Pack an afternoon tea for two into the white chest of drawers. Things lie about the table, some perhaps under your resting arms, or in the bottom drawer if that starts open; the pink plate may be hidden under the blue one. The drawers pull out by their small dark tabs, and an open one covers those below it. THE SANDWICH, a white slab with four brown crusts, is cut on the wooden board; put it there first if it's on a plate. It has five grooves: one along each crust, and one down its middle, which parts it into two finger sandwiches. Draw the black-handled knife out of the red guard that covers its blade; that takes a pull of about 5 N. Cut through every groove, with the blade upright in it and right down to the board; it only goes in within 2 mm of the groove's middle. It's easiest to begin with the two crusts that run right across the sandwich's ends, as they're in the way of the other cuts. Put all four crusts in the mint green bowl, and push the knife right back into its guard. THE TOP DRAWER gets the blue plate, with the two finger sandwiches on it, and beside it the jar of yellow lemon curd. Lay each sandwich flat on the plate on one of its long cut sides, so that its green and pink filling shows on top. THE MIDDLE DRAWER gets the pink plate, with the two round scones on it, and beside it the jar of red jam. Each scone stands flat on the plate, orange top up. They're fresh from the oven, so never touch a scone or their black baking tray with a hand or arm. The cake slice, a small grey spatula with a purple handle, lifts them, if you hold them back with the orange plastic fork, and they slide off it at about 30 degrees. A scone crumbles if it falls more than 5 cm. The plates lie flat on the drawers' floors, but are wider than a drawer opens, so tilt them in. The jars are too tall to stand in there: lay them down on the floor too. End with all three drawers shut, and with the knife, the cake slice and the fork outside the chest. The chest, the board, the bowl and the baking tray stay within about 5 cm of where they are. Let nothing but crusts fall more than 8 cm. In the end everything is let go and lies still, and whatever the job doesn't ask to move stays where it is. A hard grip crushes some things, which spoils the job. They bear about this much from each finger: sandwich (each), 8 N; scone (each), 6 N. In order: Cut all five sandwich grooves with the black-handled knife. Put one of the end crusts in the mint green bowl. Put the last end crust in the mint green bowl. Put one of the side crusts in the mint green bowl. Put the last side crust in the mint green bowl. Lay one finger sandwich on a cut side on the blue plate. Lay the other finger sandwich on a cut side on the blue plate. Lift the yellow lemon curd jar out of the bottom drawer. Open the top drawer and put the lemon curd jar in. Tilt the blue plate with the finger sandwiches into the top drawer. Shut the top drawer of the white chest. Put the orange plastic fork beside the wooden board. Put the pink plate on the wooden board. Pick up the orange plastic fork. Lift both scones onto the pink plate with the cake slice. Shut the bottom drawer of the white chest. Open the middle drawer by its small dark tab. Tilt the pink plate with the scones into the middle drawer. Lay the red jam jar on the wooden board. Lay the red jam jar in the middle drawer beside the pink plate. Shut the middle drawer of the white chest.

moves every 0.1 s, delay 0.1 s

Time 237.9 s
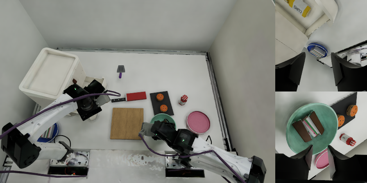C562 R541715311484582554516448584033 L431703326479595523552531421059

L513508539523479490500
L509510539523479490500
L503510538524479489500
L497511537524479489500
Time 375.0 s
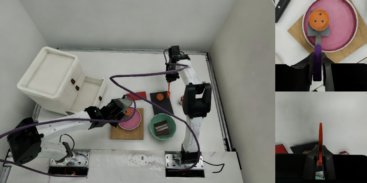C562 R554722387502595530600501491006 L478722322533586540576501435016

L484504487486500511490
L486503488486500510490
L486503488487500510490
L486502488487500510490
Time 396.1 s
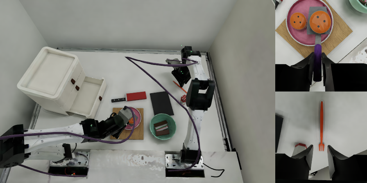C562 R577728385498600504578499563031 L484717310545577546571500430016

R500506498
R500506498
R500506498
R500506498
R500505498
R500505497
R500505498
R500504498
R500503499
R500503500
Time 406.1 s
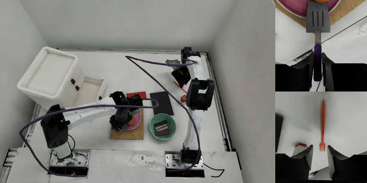C562 R577729384498600503578500563031 L477712305496600496571500429016

L488477490512500492490
L493470506510497495490
L498461521508494498490
L505467537510491497490
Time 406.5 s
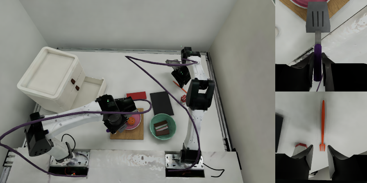C562 R577729384498600503578500563031 L473704302503600503570500428016

L510477549512489494490
L507494552512489494490
L506501542511491496490
L510502546512492494490
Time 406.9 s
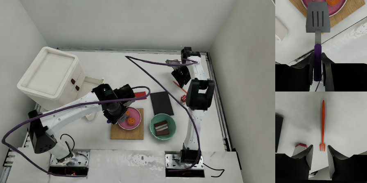C562 R577729384498600503578500563031 L474698313505600508577501436016

L513503550514492493490
L513505558514490492490
L512503549513492493490
L511503550514492493490
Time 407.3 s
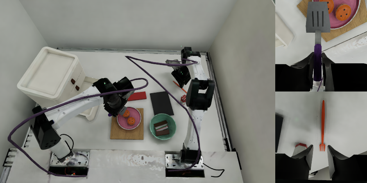C562 R577729384498600503578500563031 L474701324505599513583503444016

L511503551515492493490
L510504558515491493490
L509506563516489494490
L509506565516489494490
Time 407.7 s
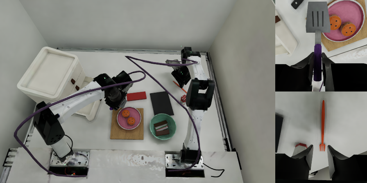C562 R577729384498600503578500563031 L474705334506598518587503451016

L510504563516489494490
L509503564516488494490
L509502565517488494490
L508502563517487494490
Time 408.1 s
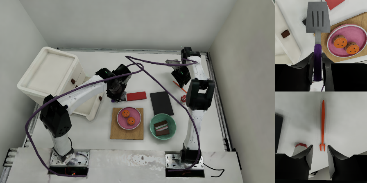C562 R577729384498600503578500563031 L474710348506597524591505460016

L507502564517487494490
L507502564517486494490
L507501564517486494490
L506501565517485494490
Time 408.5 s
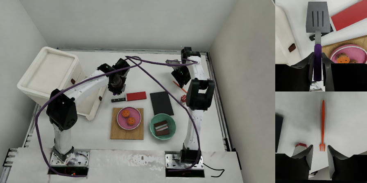C562 R577729384498600503578500563031 L474714362504595530595506469016

L506501565517485494490
L505500564517485494490
L505499564517484494490
L504499564516484494490
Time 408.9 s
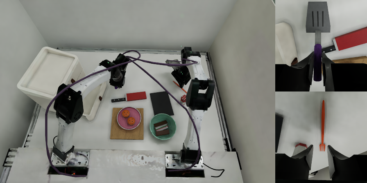C562 R577729384498600503578500563031 L474719374503593536597505478016

L504498563516484495490
L504498564517485495490
L504499563518485495490
L505498564518485494490
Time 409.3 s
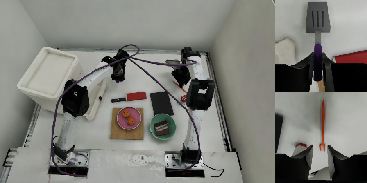C562 R577729384498600503578500563031 L475724390501591542599504490016

L505493552517488494490
L504503542515490495490
L503513532513492496490
L504515528513494496490
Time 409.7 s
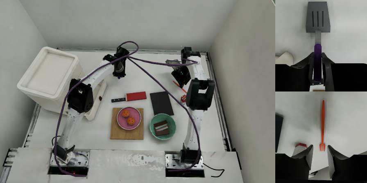C562 R577729384498600503578500563031 L475728400500588547600502497016

L501524519509494498490
L497527510505495500490
L499512514507495499490
L501500517509495499490
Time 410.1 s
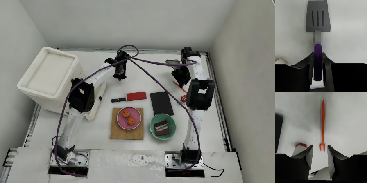C562 R577729384498600503578500563031 L476736401500588548600501498016

L500499515508495499526
L499499514507495499526
L499499513507495499523
L499498513507495499500
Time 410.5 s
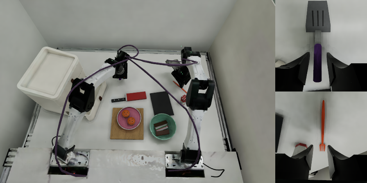C562 R577729384498600503578500563031 L476736402500587549600501498040

L499497514507495499500
L499497514507495499500
L500498512506496499500
L500498510505497499500
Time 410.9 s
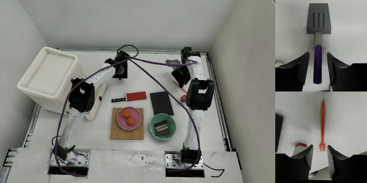C562 R577729384498600503578500563031 L476736403499586550600501500041

L500499506503498499500
L501481496
L501463487500500500500
L502458486
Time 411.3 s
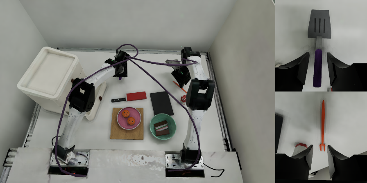C562 R577729384498600503578500563031 L475736405498584554600500503041

L505453487
L506454493502502499500
L507457497504502498500
L507461497504503498500
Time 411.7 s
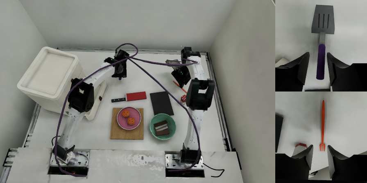C562 R577729384498600503578500563031 L474734403495586551600503505041

L507464497504503498500
L507465497503503498500
L507467497503503498500
L508469497503503498500
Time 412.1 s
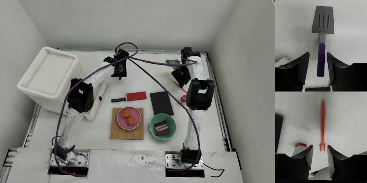C562 R577729384498600503578500563031 L474732403496586551600502505041

L508475499503502498500
L507486500502502499500
L504498500
L500508499
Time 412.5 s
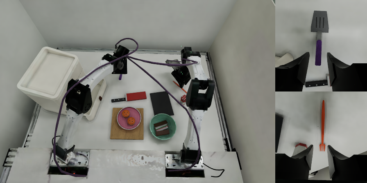C562 R577729384498600503578500563031 L476722402498583555600500503041

L498510499
L499509500
L499508501
L499508501
L499508500
